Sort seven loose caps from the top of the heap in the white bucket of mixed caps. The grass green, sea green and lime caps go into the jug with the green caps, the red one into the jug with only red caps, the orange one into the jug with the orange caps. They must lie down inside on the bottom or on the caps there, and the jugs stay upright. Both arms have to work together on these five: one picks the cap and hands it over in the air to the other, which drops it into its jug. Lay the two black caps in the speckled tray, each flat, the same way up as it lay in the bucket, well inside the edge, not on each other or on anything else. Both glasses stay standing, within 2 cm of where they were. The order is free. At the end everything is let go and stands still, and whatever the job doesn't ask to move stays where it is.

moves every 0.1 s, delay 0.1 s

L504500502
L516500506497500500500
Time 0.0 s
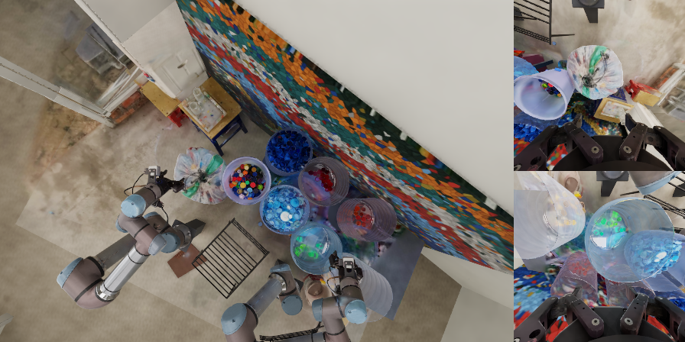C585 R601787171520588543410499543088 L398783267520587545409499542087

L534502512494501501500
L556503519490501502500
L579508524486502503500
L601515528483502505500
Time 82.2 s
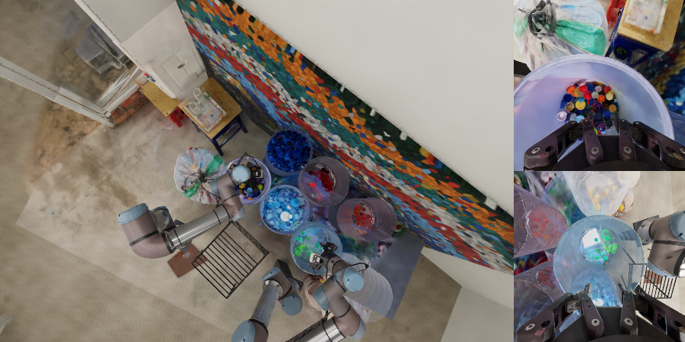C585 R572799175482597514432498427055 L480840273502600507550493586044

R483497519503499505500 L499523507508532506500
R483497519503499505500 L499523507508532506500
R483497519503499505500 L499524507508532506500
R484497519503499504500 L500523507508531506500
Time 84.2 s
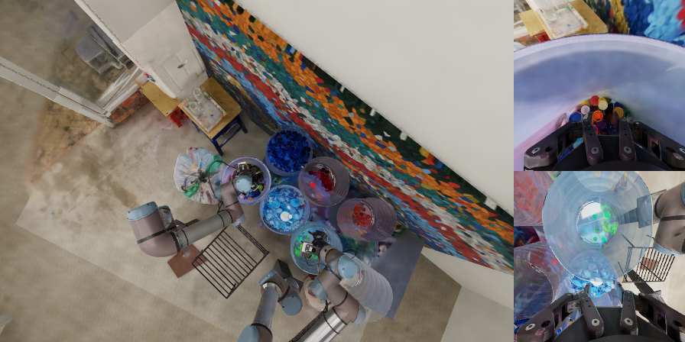C585 R558798189469593519434493425055 L480859278499596529598496517044

R497497505501500501500 L500505502501505502500
R497497505 L500505502501505501500
R497498505 L500505501501504501500
R497498505502499501500 L500505501501504501500
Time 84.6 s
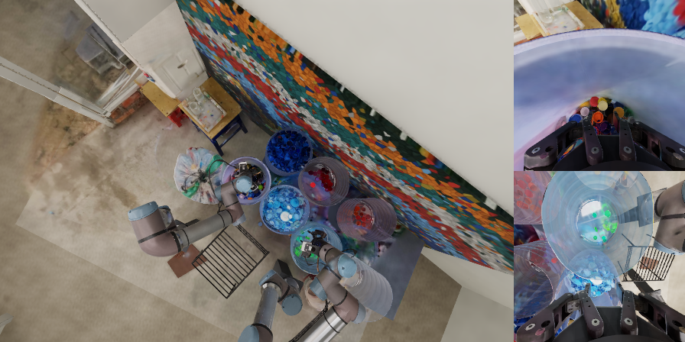C585 R557798190468593519434493425055 L480860279499595530599498513044

R498498505 L500505501501504501500
R498498505 L500504501501504502500
R498498505 L500504502501504502500
R497498504 L500504502501504502500
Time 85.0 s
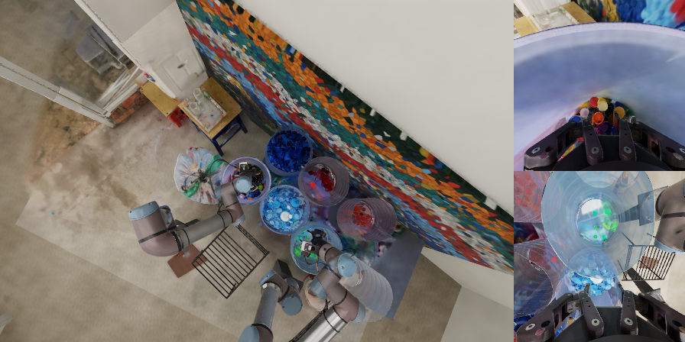C585 R556798191467592520434493425055 L480861279499595531600498510044

R497498504501500501500 L500504502502504501500
R497498504 L500504502502504501500
R498498504 L500504501501504501500
R499498504 L500503501501503501500
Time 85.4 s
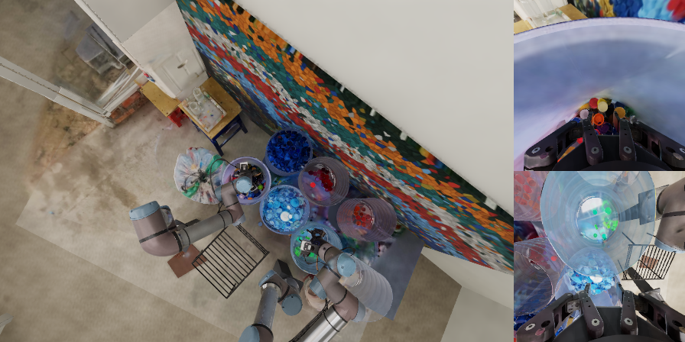C585 R556798192467592520434493425055 L480862279498595531600499507044

R499498503 L500502501
R500498503
R500498502
R500498502
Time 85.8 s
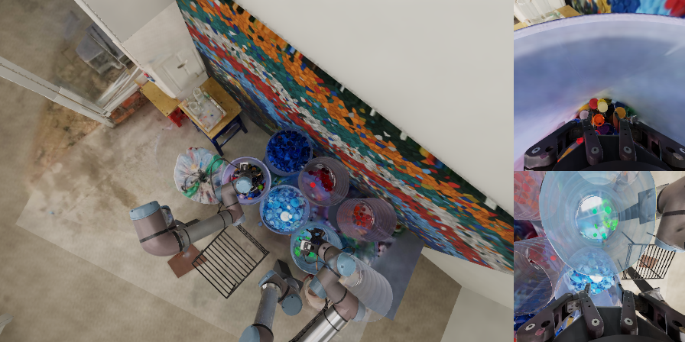C585 R555798192467592520434493425055 L480862280499595532600500504044

R500498502
R500498501
hold
hold
hold
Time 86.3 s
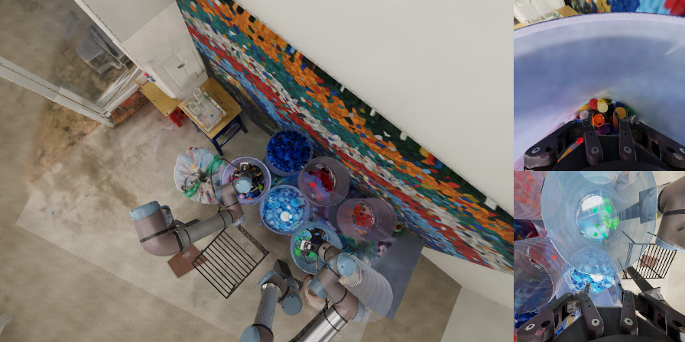C585 R555798193467592521434493425055 L480862280498595532600500504044

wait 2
R496501504501500502500 L500505501
R492501508 L499510502
R488501512502499504500 L499515504
R485502515502499504500 L498518505
R483503517502499505500 L498520506
R483503517502499505500 L498520506
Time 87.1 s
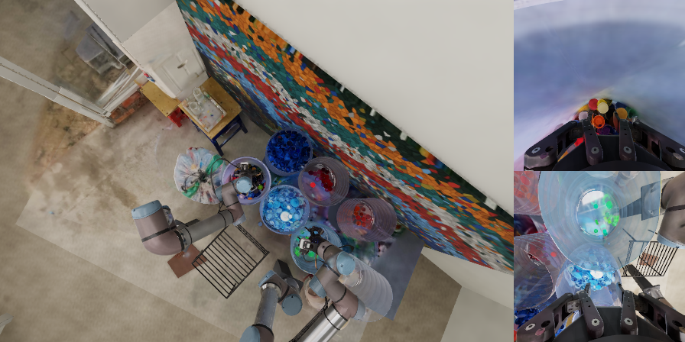C585 R553797195464591522435493424055 L480865280498595532600500504044

R482503517502499505500 L499519506
R482503517501499505500 L499519506
R482503518501499505500 L499516505
R482503518501499505500 L499514505
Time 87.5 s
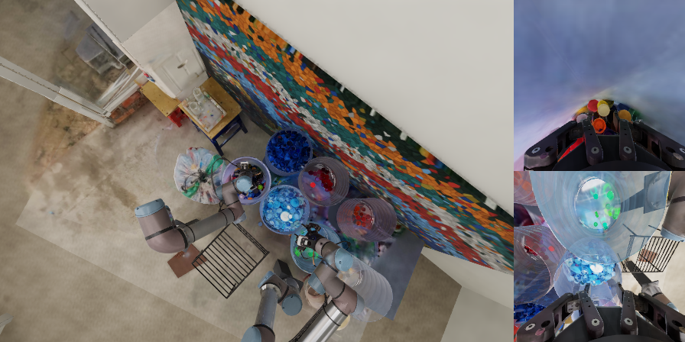C585 R549798199461589524436492424055 L479870282498595532600500504044

R483502518502499505500 L499510502
R483502518502499505500 L500506499
R483502518502499505500 L500504492
R482502518502499505500 L501502487
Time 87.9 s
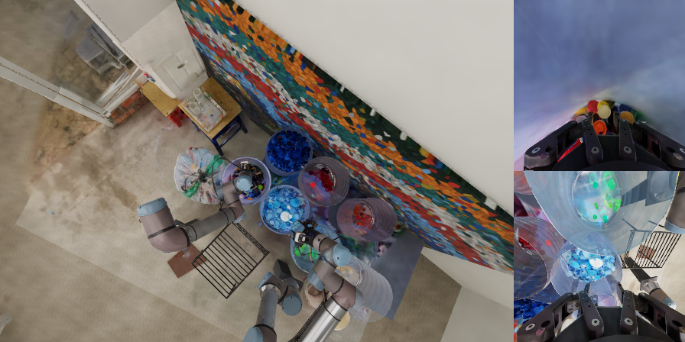C585 R545798203457587524437490423055 L479873282498595532600500504044

R482502518502499505500 L501501486
R482502518502499505500 L501499488
R482502518502499505500 L501499492
R482502518502499505500 L501499495
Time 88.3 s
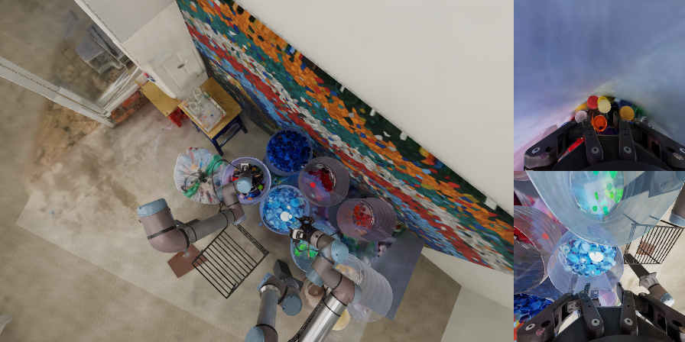C585 R540798208453585526438489422055 L479874279498595532600500504044

R482502518502500505500 L501499497500500500460
R482502518502500505500 L500498499500500500460
R482503518502499505500 L500498499500500500460
R482503518502499505500
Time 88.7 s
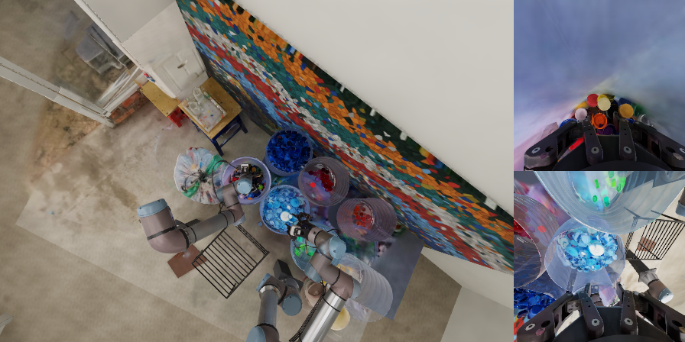C585 R536798212450582527439488422055 L480873278498595532600500504039

R482503518502499505500 L500499500500500500465
R482503518502499505500 L500499500500500500473
R482503517502499505500 L500500500500500500473
R482503517502499505500 L500496500500500500473
